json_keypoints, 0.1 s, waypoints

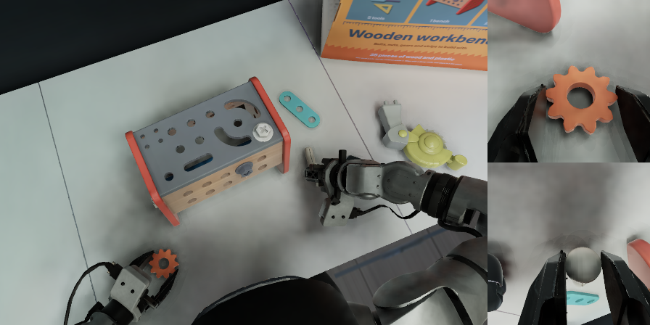R 240 -193 24, 40 15 -91, 29 91 28, 26. L 184 142 14, 49 -72 -50, -82 -57 1, 53. Camera 103 10 739, 28 -11 -95, -36 -93 0
{"right": {"points": [192.6, -211.4, 132.5, 233.4, -214.5, 17.4, 246.9, -172.0, 30.4]}, "left": {"points": [125.4, 227.5, 74.6, 153.8, 121.1, 14.7, 213.7, 162.2, 14.1]}}

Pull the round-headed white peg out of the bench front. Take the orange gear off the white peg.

{"right": {"points": [191.0, -213.0, 128.9, 236.4, -207.1, 17.5, 242.2, -188.7, 22.7]}, "left": {"points": [121.8, 227.4, 73.9, 165.1, 132.1, 13.1, 191.7, 149.6, 13.0]}}
